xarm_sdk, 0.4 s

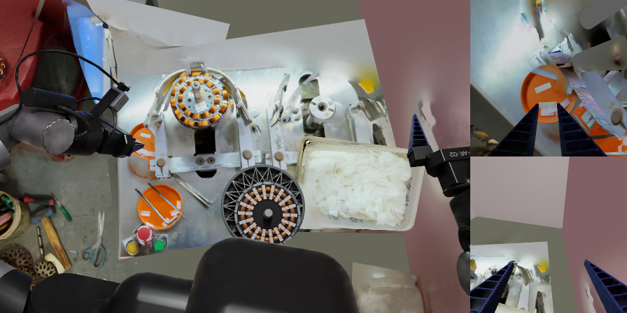R 438 -312 280, 93 26 -27, 28 -96 2, 103. L 348 288 26, 25 -43 -87, -38 -87 32, 28. Camera 136 16 1036, 21 4 -98, 17 -98 0
right.set_servo_cartesian([437.9, -312.1, 280.0, 176.3, -74.6, 19.6])
right.set_gripper_position(850)
left.set_servo_cartesian([348.5, 288.4, 26.2, 159.6, -22.3, -15.7])
left.set_gripper_position(233)

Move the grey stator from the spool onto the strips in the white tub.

left.set_servo_cartesian([349.6, 286.8, 26.3, 159.6, -22.8, -15.7])
left.set_gripper_position(325)
